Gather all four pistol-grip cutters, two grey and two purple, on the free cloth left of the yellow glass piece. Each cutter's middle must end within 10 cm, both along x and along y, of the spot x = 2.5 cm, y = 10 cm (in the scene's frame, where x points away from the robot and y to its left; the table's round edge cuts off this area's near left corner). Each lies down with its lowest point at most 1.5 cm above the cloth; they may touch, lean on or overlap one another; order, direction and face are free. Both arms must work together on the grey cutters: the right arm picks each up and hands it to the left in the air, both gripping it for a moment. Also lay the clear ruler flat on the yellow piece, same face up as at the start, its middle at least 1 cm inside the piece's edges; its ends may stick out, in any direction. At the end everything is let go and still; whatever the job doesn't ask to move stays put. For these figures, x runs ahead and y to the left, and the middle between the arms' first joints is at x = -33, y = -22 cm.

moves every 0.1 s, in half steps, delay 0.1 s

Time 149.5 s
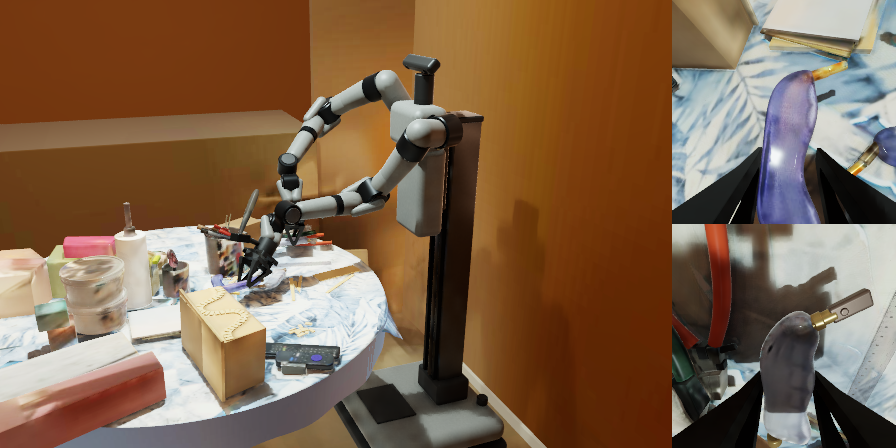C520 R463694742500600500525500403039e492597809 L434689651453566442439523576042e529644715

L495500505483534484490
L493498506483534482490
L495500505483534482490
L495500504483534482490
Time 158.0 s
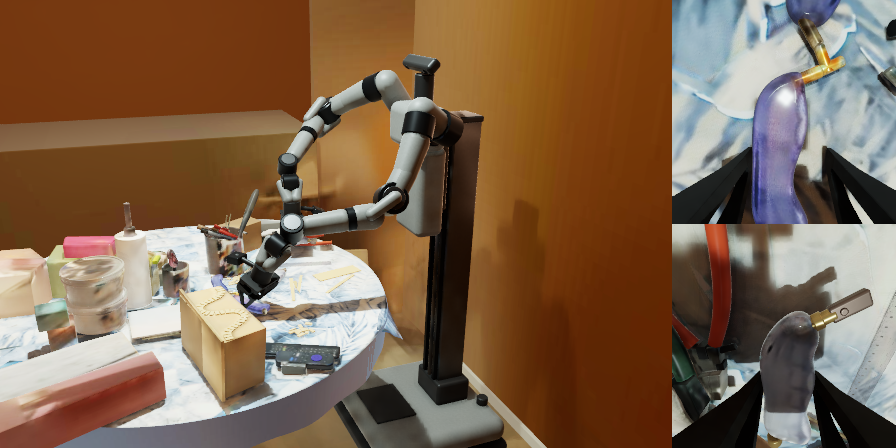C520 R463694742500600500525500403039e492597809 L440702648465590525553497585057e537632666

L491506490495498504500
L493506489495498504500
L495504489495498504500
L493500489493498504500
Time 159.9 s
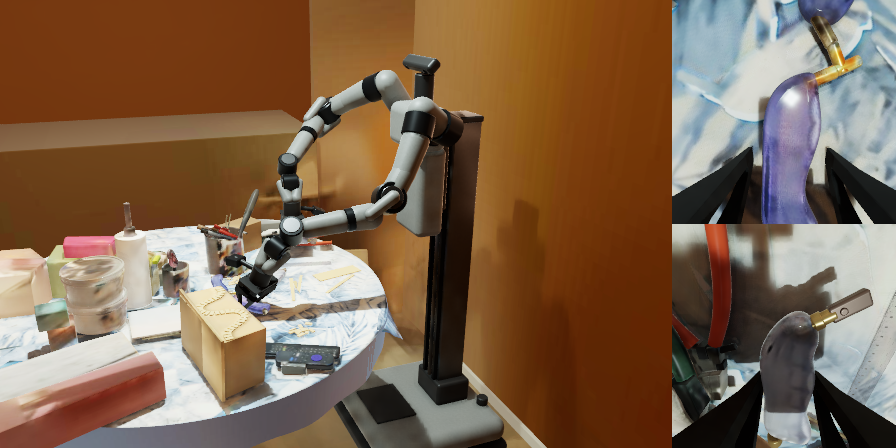C520 R463694742500600500525500403039e492597809 L438703646463590523553500585057e535631667

hold
L501504502499500498460
L501506502499500498460
L502506499500500500460
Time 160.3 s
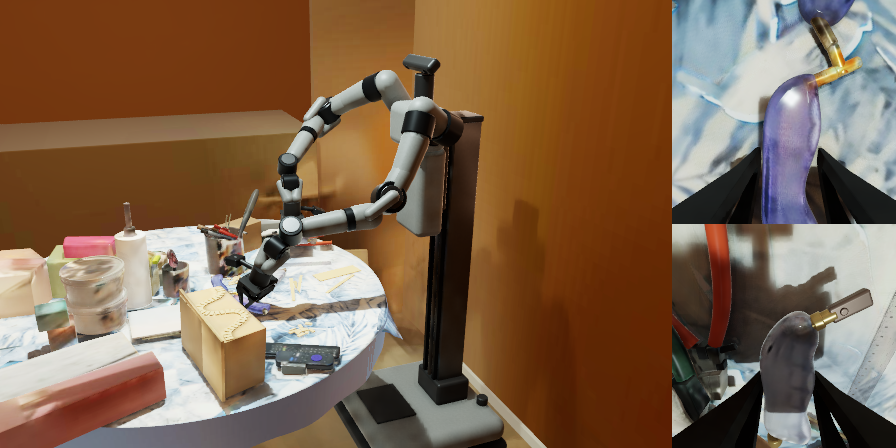C520 R463694742500600500525500403039e492597809 L438703646464590522553500585041e535631667

L502506499500500500460
L504506501500498500460
L504506501499498498460
L506506500
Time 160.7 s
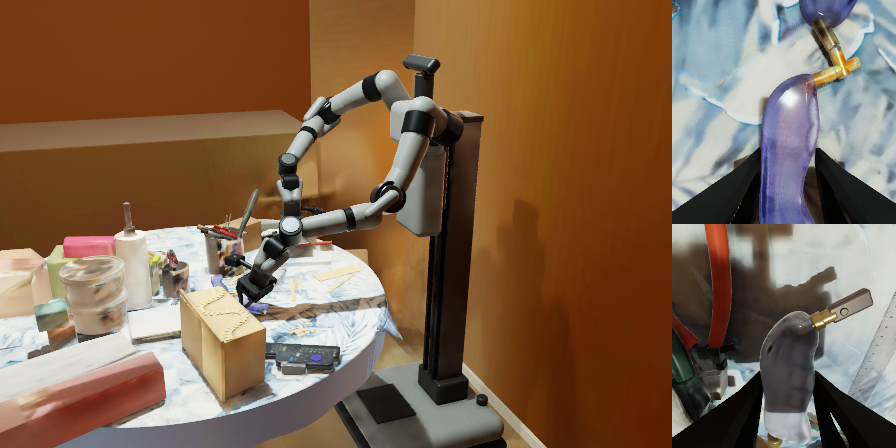C520 R463694742500600500525500403039e492597809 L437703646463590522553501585041e535631667

L504504501
L504504501
L504504501
L504504501
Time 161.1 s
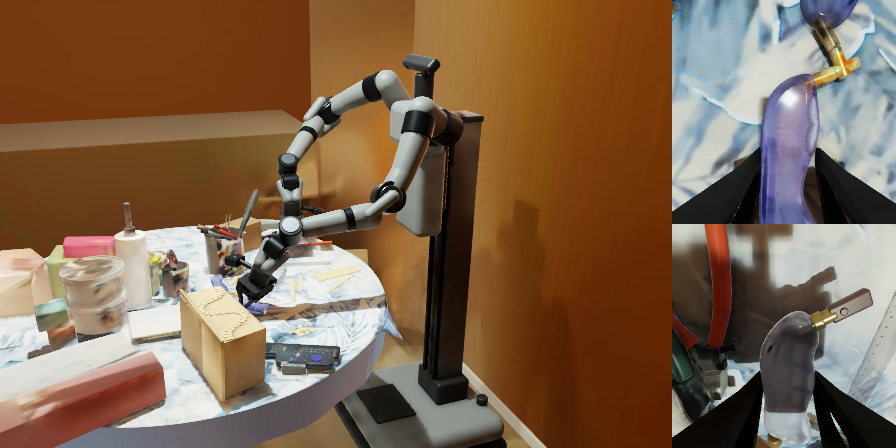C520 R463694742500600500525500403039e492597809 L438703646463590522552501585041e535631667

L502504501
L502504501
L502504501
L502504501
hold
L502504501
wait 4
R501496498497504497490 L502494499
R504492493494508491490 L502486499
R508484485491514482490 L501466502
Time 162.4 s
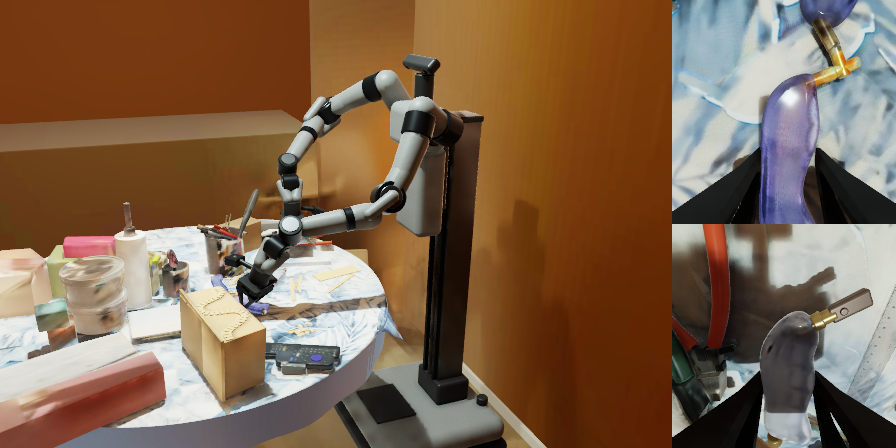C520 R464694741501600499524499403039e492596809 L438703646464591521552501585041e535631667

R510476483487518477490 L499446498
R511474480486520473490 L511440501503506503490
R515474479486520471490 L520440505504510505490
R512474482486522471490 L547460506503514503490
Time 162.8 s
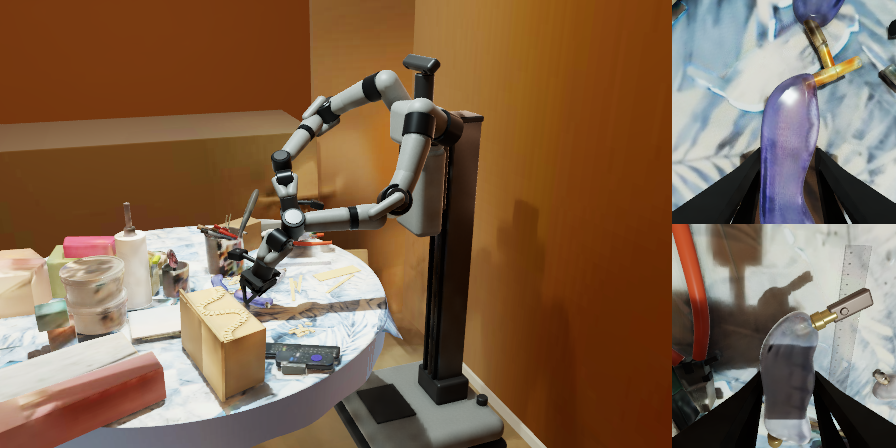C520 R465688737517598489510487401039e492596809 L441697646464591521553501585041e541633663

R516476481486520471490 L571482508502516499490
R511488489493512481490 L552492507502512499490
R509488489493514481490 L547488506502512499490
R514480484489518474490 L553478512502516501490
